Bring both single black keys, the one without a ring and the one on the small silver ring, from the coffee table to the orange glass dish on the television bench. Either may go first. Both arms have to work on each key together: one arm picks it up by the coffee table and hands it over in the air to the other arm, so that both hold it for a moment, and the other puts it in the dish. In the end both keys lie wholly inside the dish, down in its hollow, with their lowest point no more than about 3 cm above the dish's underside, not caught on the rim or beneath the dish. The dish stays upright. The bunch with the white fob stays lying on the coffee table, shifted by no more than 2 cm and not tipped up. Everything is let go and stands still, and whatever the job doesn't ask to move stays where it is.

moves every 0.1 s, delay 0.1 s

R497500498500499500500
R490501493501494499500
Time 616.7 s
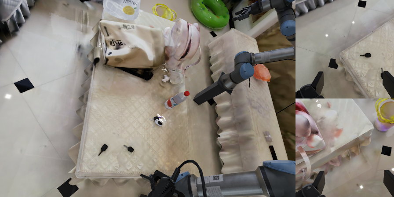C558 R717639499462589524554500584088 L541634239460588527556500583088

R478501484503487498500
R466502474504480497500
R455502463506474497500
R448503451507469497500
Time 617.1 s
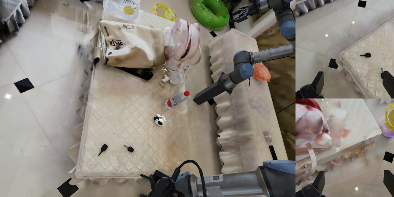C558 R707641491461590520535495594088 L541634239460588527556500583088

R443504438508463497500
R442505425509459497500
R444506413511455497500
R448507399512452498500
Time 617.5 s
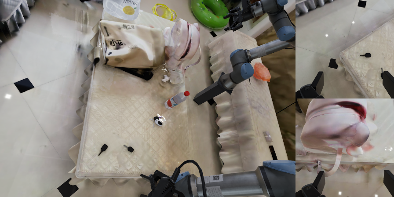C558 R686643465457590509485483598088 L541634239460588527556500583088

R455508389513450498500
R465510378513449499500
R477510370513448500500
R491512365512447502500
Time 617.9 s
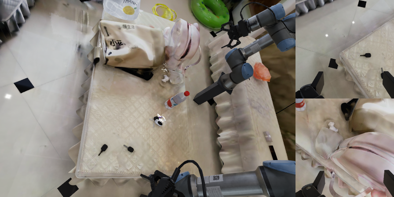C558 R673647423457590496431470566088 L541634239460588527556500583088

R505512364512447503500
R519513366512449503500
R531513371512451504500
R542513379510453505500
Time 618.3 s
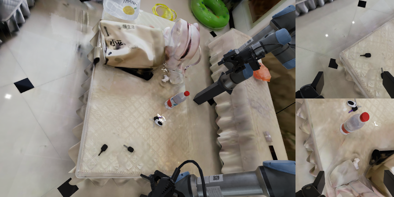C558 R678651374461591483408462506088 L541634239460588527556500583088

R550513389509455505500
R555512402508460505500
R555511415507464505500
R552509430505470505500
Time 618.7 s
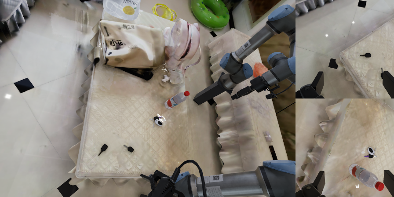C558 R697656337467591473421458455088 L541634239460588527556500583088

R545507445504475504500
R536505460503482503500
R522503476502489502500
R510501489501495501500
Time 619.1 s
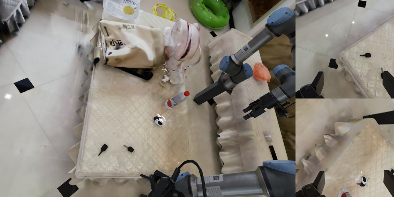C558 R710659321471591470437458435088 L541634239460588527556500583087

R502499497
hold
hold
hold
